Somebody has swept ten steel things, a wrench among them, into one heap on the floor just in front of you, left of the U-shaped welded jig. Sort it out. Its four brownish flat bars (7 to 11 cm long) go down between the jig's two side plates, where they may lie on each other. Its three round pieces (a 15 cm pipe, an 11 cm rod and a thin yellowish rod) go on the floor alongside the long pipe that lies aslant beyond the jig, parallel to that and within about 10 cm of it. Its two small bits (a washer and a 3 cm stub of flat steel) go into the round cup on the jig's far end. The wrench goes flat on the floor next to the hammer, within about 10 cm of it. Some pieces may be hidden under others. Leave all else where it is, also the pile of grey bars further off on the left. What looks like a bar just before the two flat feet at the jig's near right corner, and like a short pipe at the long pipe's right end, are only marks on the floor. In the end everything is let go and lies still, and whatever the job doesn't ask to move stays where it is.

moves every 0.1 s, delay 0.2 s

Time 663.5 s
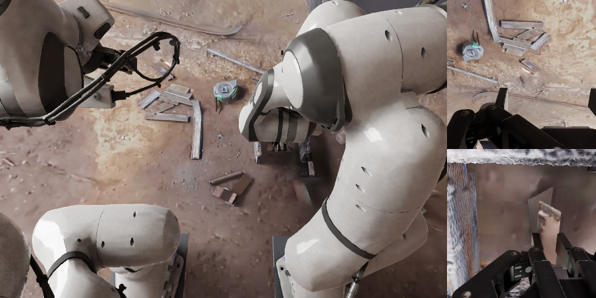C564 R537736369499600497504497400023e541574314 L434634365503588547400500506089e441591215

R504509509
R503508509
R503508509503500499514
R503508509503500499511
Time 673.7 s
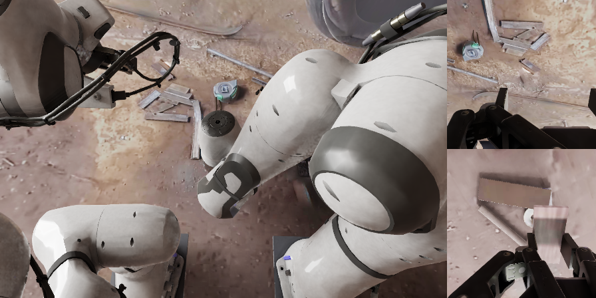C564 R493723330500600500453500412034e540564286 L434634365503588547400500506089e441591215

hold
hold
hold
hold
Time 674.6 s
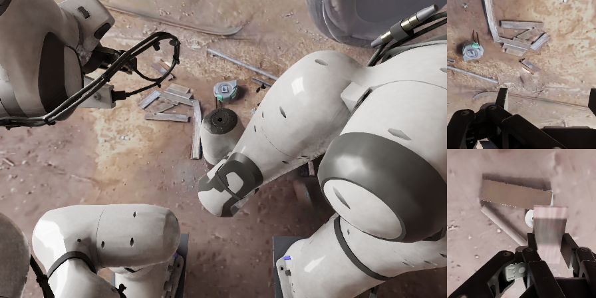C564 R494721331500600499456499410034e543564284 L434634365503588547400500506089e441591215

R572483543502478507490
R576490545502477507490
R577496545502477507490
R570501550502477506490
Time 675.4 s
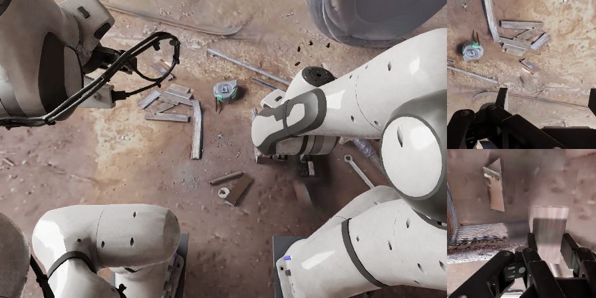C564 R533714355484599500496500400034e558563283 L434634365503588547400500506089e441591215

R511556545499495492490
R511559530499496491490
R511556520498497491490
R514547515499498492490
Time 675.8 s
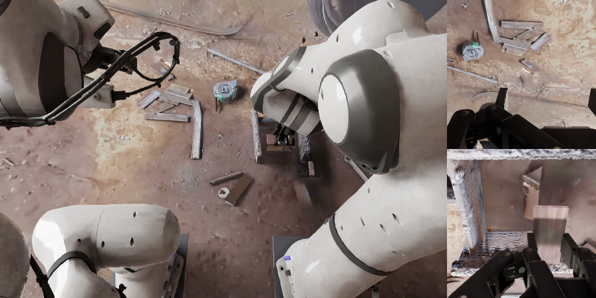C564 R535721368479598501502501400034e547567298 L434634365503588547400500506089e441591215

R515539514500499494490
R515529514502500495490
R515522514502500495490
R515515513502500495490
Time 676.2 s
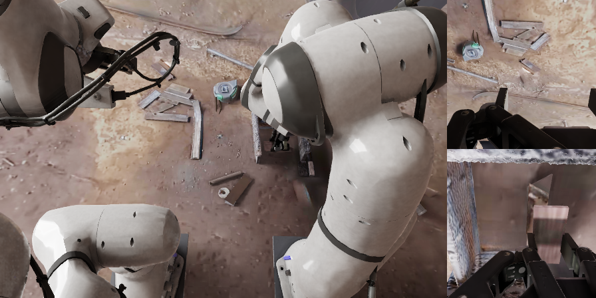C564 R535734368482598497504498400034e535573310 L434634365503588547400500506089e441591215

R514511512502500495490
R513508511503500495490
R513508510503501495490
R513507509502501495514
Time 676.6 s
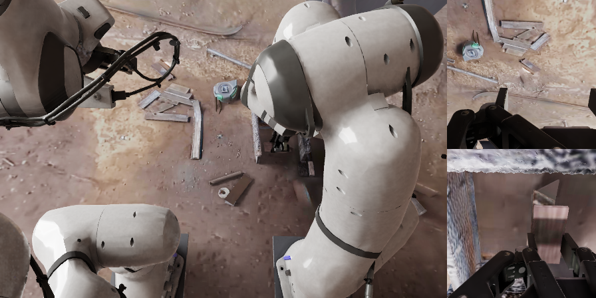C564 R535737369482598497504498400034e533576314 L434634365503588547400500506089e441591215

R514508509502501495511
R512507507501500495511
R508506505501500496505
R504504502
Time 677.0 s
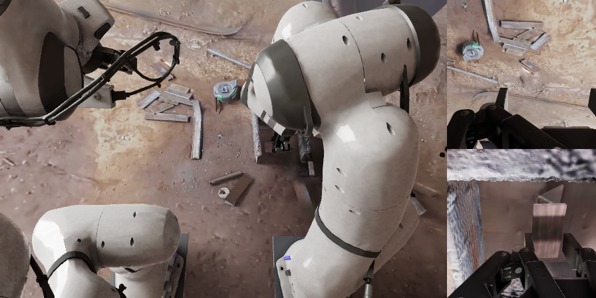C564 R537737371484599499504499400042e533576315 L434634365503588547400500506089e441591215

R501502500
hold
hold
hold
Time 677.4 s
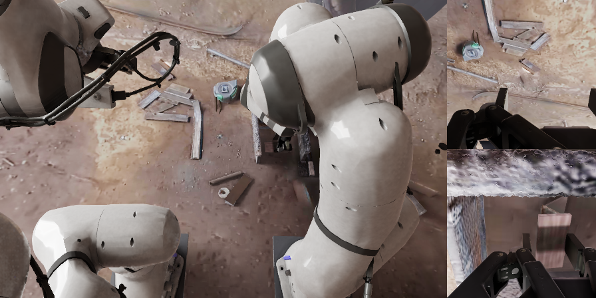C564 R539739372487599499504500400044e532578316 L434634365503588547400500506089e441591215

R499493500
R499487500
R500469500500500497500
R500451499500501495500
R497435495501501493506
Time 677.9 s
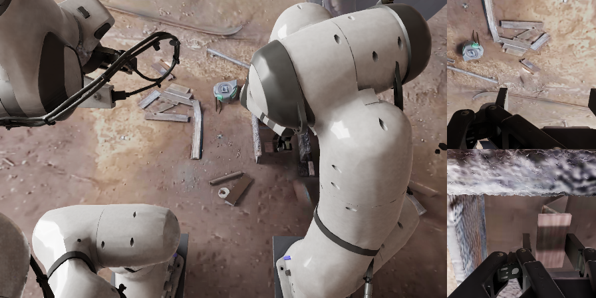C564 R539738372488599499505500400044e532577315 L434634365503588547400500506089e441591215

R492427488500502493506
R489437481499503496506e573465435
R490449477498503499500e572473446
R493465477498504501500e558482460
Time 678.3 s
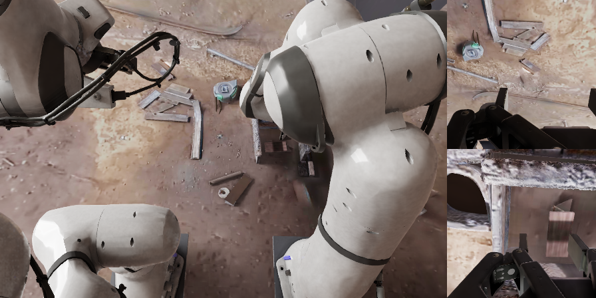C564 R542726378499600501507502400051e535571306 L434634365503588547400500506089e441591215

R496479479498504502500
R498490481497503503500
R498497482496502502500
R499499484496501501500
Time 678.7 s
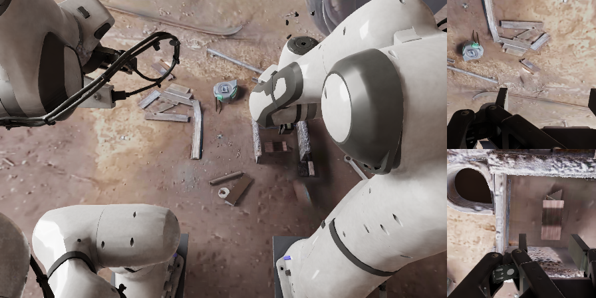C564 R539714376502600503505503400052e549565295 L434634365503588547400500506089e441591215

R499499485496501500500
R499498489497501501500
R499497493
R499497496
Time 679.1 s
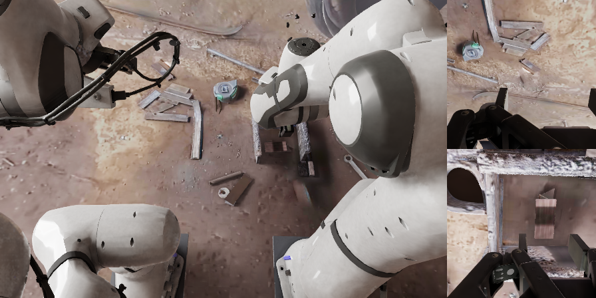C564 R539714373501600501504501400052e551565294 L434634365503588547400500506089e441591215

R500498498
hold
hold
hold
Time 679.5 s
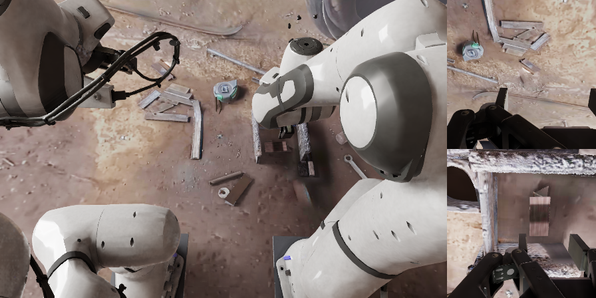C564 R539713372500600500504500400052e553565292 L434634365503588547400500506089e441591215

R501501502
R501501502
R501501502
R501501502
R501501502
R501501502
R496502499500498499500e497500501
R482503491500492500500e496500499
R464505478499484501500e496499495
R446506462499475502500e496498490
R435506448499467503500e497497484
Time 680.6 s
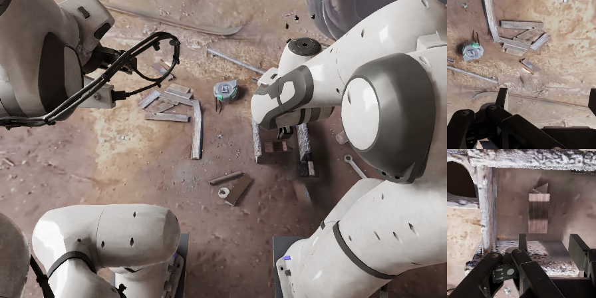C564 R536713371500600499507499400052e553564292 L434634365503588547400500506089e441591215

R433504438500462504500e500496477
R439502432502459505500e503495472
R449501431503459505500e505495468
R462501433503461504500e506496466
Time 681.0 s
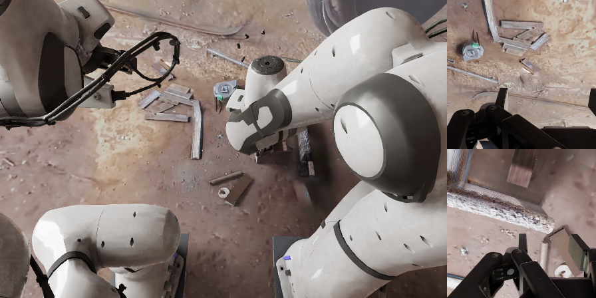C564 R517716356501600496538496408052e550564289 L434634365503588547400500506089e441591215

R476500441503465503500e507496467
R487500454503471502500e507497470
R496499471503480502500e507498476
R501498486503489503500e507499483
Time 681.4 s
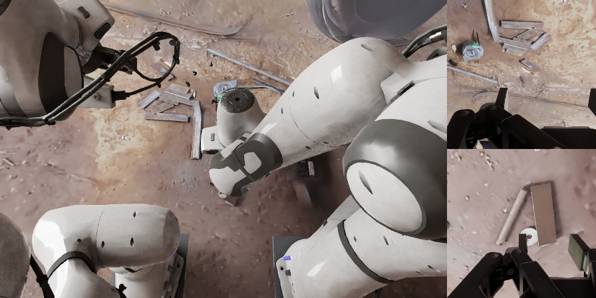C564 R503718335502600497571496430052e549563282 L434634365503588547400500506089e441591215

R503497496502494503500
R503497501502497503500
R502497502502498503500
R502498501502499503500
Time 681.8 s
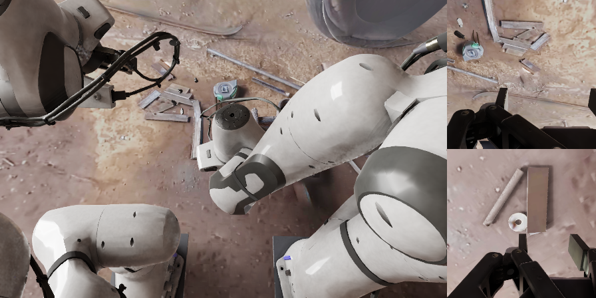C564 R502718330503600498579497439052e549563279 L434634365503588547400500506089e441591215

R502498501502499503500
R502498500
R501498500
hold
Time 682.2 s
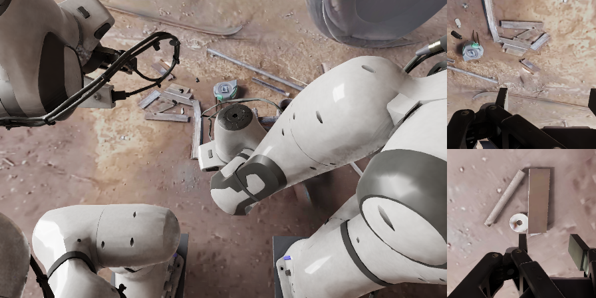C564 R502718330501600500580499440052e550563278 L434634365503588547400500506089e441591215

hold
hold
hold
hold
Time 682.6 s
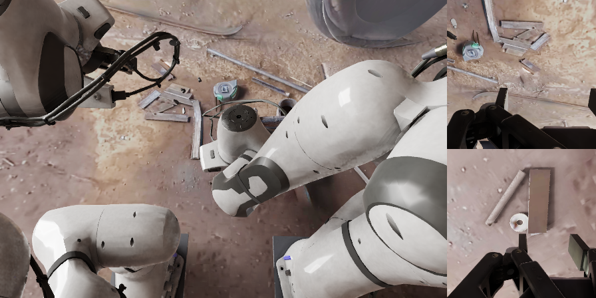C564 R503717330500600501580500440052e551563277 L434634365503588547400500506089e441591215

hold
R501506502
R502510503
R505523506
R507536509
R509550511
R510560512497500498500
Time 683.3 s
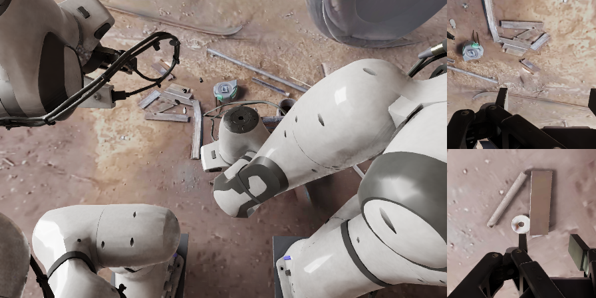C564 R503719331499600502580502440052e549563279 L434634365503588547400500506089e441591215

R508555510497500498500
R504547509497500497500
R499537507498500498500
R496530505
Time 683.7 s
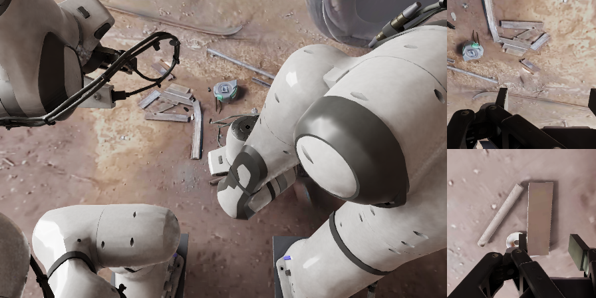C564 R507731333499600502580502440052e538566293 L434634365503588547400500506089e441591215

R497524504
R497520503
R498518503
R498516503
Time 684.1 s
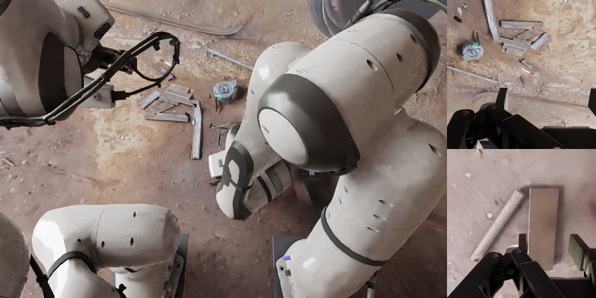C564 R507738334499600501580501440052e530571303 L434634365503588547400500506089e441591215

R498515502
R498515502
R498513502
R498511501
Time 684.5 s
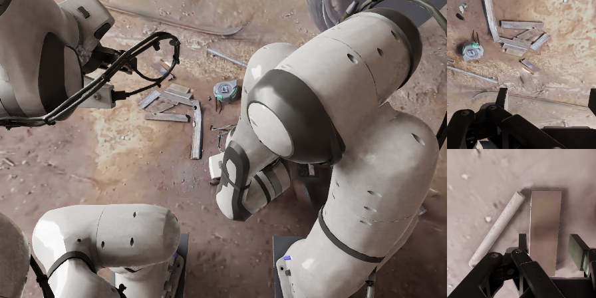C564 R507740334500600501580501440052e528573306 L434634365503588547400500506089e441591215

R498509501
R498507501
R498507502
R498506502
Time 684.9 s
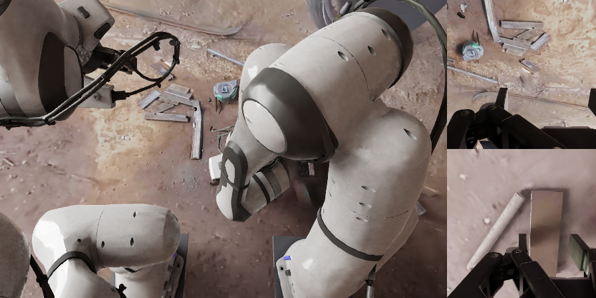C564 R507742334500600501580501440052e527574307 L434634365503588547400500506089e441591215

R498506501
R499505500
R499503500499499500460
R500501500499499500460
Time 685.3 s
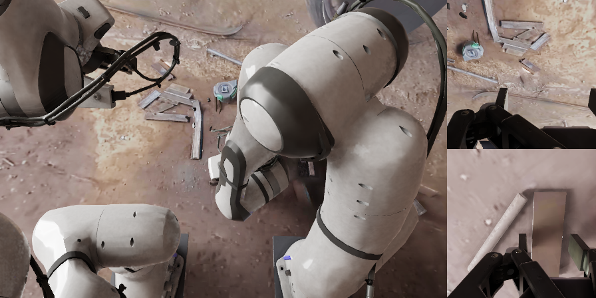C564 R506743334500600501580500440052e526575308 L434634365503588547400500506089e441591215

R500499500500500500460
R500499500500500500461
R500498499500500500466
R500498499500500500467
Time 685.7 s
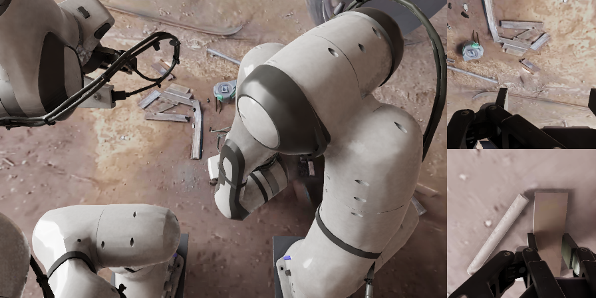C564 R506744334500600500580500440033e526576310 L434634365503588547400500506089e441591215

R500498499500500500467
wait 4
R500494499
R500489499
R500476499
R501464498
R502448498
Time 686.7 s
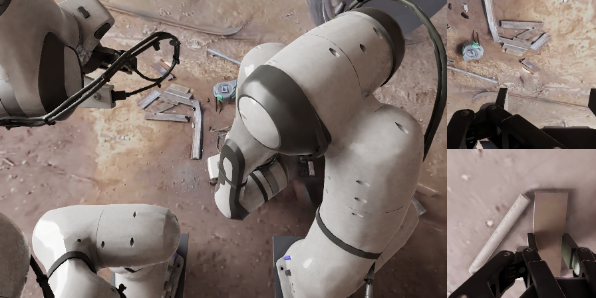C564 R506743335500600500580500440033e527575308 L434634365503588547400500506089e441591215

R502437497
R503441496
R504449495
R504467493
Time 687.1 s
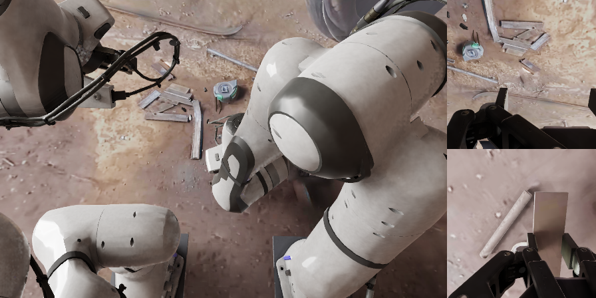C564 R505732336500600499581499441033e535568298 L434634365503588547400500506089e441591215

R504482492
R503492493
R503497494
R501498496
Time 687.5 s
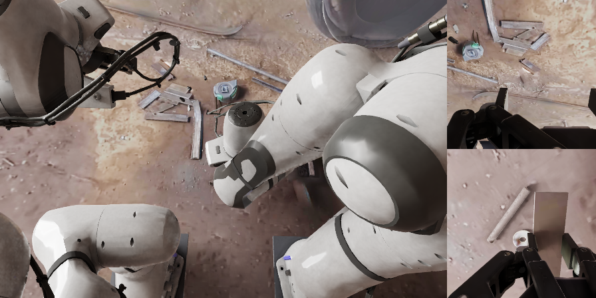C564 R505722336499600501581501441033e545564285 L434634365503588547400500506089e441591215

R501498496
R500498497
R499498498
R499498499
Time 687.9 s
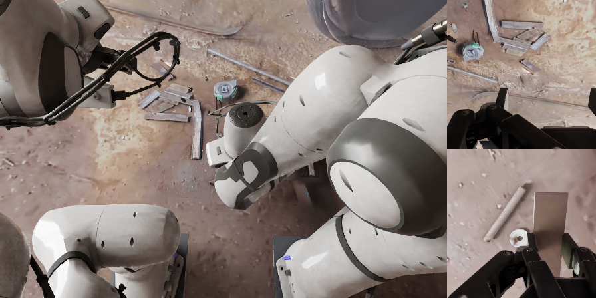C564 R506722335500600500580500441033e545563284 L434634365503588547400500506089e441591215

hold
hold
hold
hold
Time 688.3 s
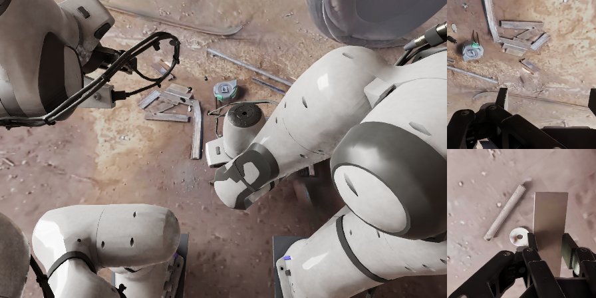C564 R506721334500600500580500440033e546563283 L434634365503588547400500506089e441591215

hold
R504497504500503500490
R508494507500507500490
R521487517500518500490
R532482527500527500490
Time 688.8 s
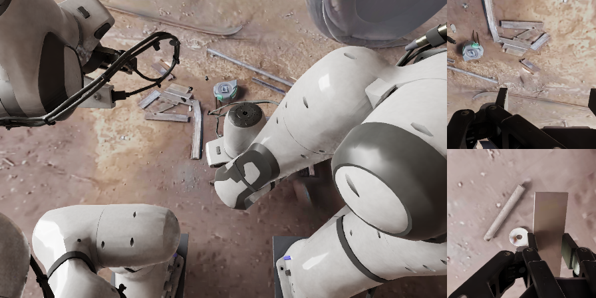C564 R506721334500600500579500439033e547563283 L434634365503588547400500506089e441591215

R547483538501536500490
R557485544501542500490
R563491549501545500490
R566497551500545499490
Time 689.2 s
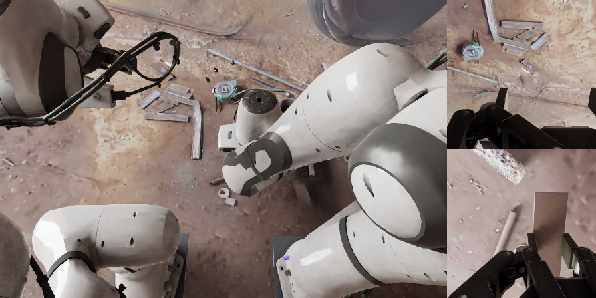C564 R515718341500600500559500420033e551563280 L434634365503588547400500506089e441591215

R557503555499540499490
R548509558499535499490
R531522558498523499490
R518534556498513499490
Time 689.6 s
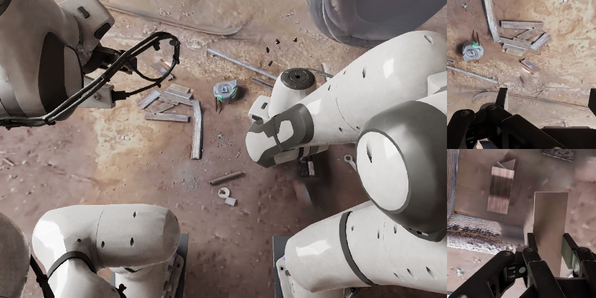C564 R534715354499600501519502402033e553563281 L434634365503588547400500506089e441591215

R507546544498506499490
R502553534
R501552523
R500548516
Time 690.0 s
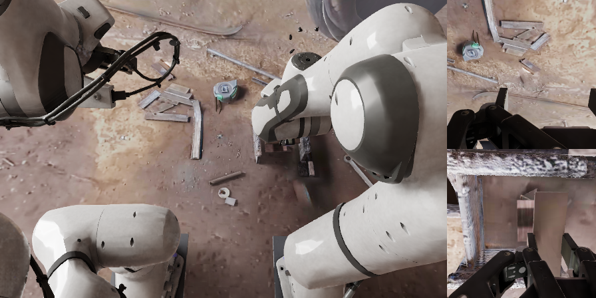C564 R540719367500600501503501400033e550565294 L434634365503588547400500506089e441591215

R500541512
R501535511
R501528510
R501523509
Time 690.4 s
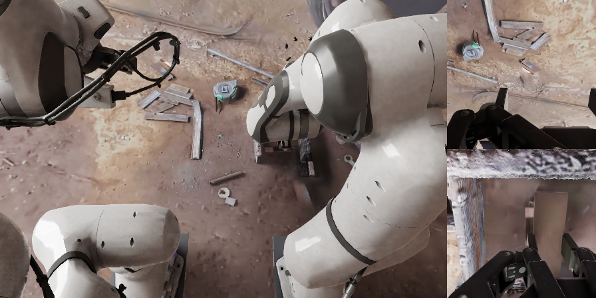C564 R540730369501600499503499400033e546570308 L434634365503588547400500506089e441591215

R501518509
R501514508
R501511508
R501510507
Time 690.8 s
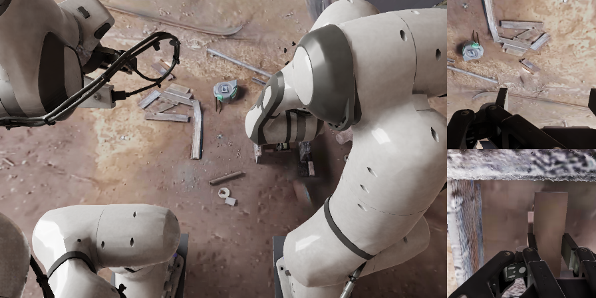C564 R540734370501600499503499400033e544573313 L434634365503588547400500506089e441591215

R501510507501499501514
R501510506501499501511
R501510505501499501511
R501508503500499500505
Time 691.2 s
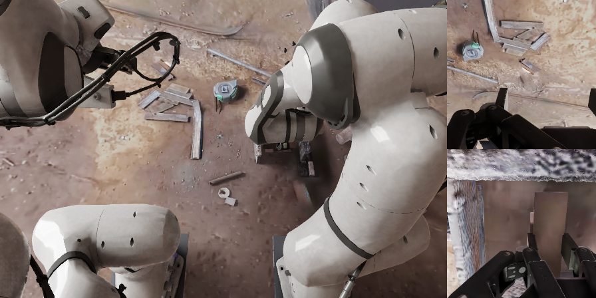C564 R540735371501600499503499400036e544573314 L434634365503588547400500506089e441591215

R500506501
R500502500
R499500500
R499498500
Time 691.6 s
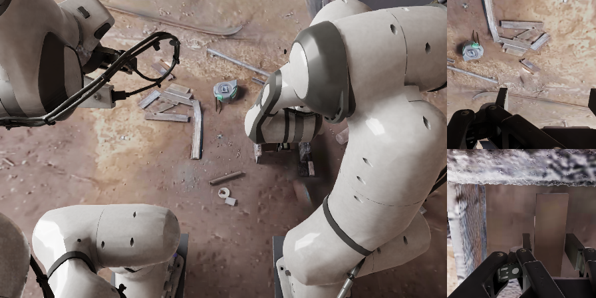C564 R540737372500600499504499400044e544575317 L434634365503588547400500506089e441591215

R499498499
R499498499
R499498499
R499498499
R499498499
R500498499
R500498499
R501498499
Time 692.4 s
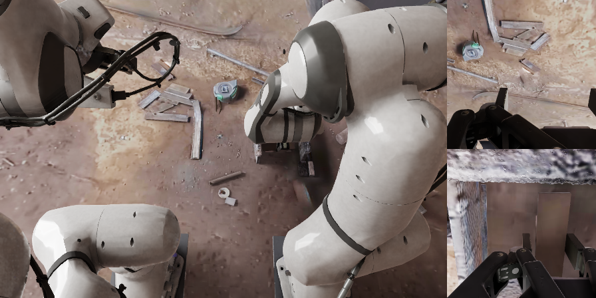C564 R540738372500600499504499400044e544575317 L434634365503588547400500506089e441591215

R501498499
R501491499
R501484499
R500465498
R499448495
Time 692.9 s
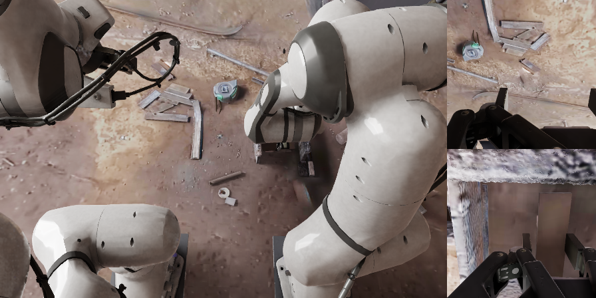C564 R540737373501600500504500400044e544575316 L434634365503588547400500506089e441591215

R490438488499497500500
R482435480499494500500
R464452466499492500495
R450469456500492500495
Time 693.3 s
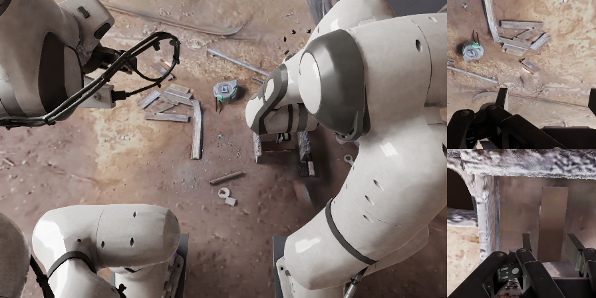C564 R539725374500600500506500400044e546569306 L434634365503588547400500506089e441591215

R438487449499491499494
R433499446499491498500
R433508448499491498495
R435512451500490498500
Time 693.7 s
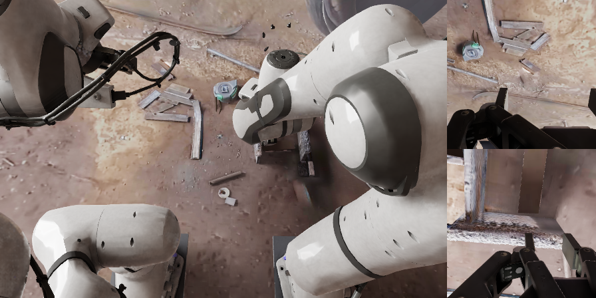C564 R522715364498600500515501401037e548564291 L434634365503588547400500506089e441591215

R443521460500491498500
R450529467501492499500
R463536478501494499500
R472541485500495499500
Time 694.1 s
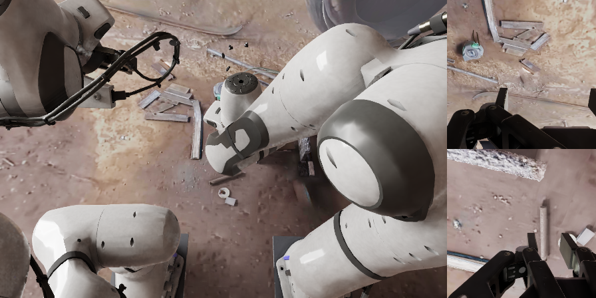C564 R502717349500600499526500403033e544564288 L434634365503588547400500506089e441591215

R482536492500496499500
R487530497
R490520501
R492513503
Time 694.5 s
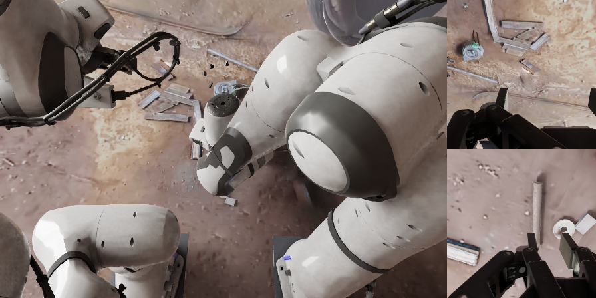C564 R494726342500600500532500405033e536567294 L434634365503588547400500506089e441591215

R494508503
R495506503
R496505503
R496505502
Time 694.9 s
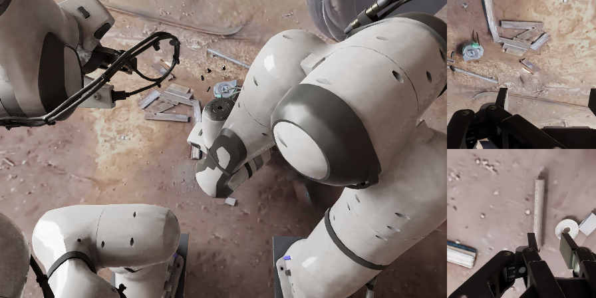C564 R493729342500600499532499405033e534568298 L434634365503588547400500506089e441591215

R497505502
R498504501
R499503501
hold
